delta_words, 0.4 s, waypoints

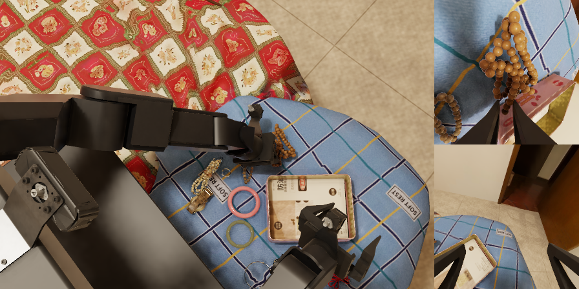R 248 981 176, 70 38 60, 71 -29 -65, 100. L 132 1237 381, 58 82 -4, 81 -58 -9, 15. Camera 1285, 0 95 32, 100 0 0

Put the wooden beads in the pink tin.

R close 1 L near 5 tipnear 1 tipright 1 close 6
